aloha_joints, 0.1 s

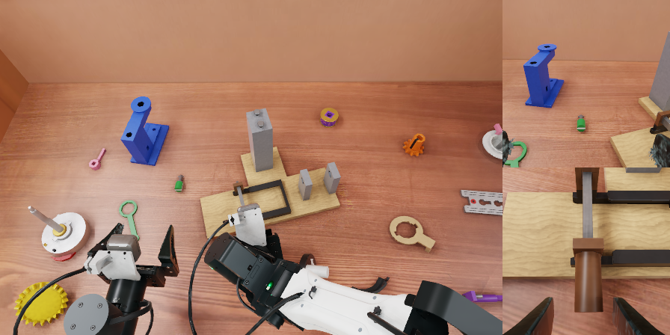R joints 61 104 52 -2 29 35, 275 67 69, 68 20 -70, 28 -96 -1, 38. L joints -1 2 0 -6 1 0, 242 249 176, 99 -1 -14, -1 -100 0, 92. Camera 54 8 754, 49 8 -87, 5 -100 -6
[-0.011, 0.038, 0.001, -0.108, 0.012, 0.008, 1.00, 1.061, 1.811, 0.902, -0.030, 0.509, 0.606, 0.42]

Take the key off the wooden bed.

[-0.011, 0.038, 0.001, -0.108, 0.012, 0.008, 1.00, 1.033, 1.845, 0.904, 0.018, 0.486, 0.570, 0.41]
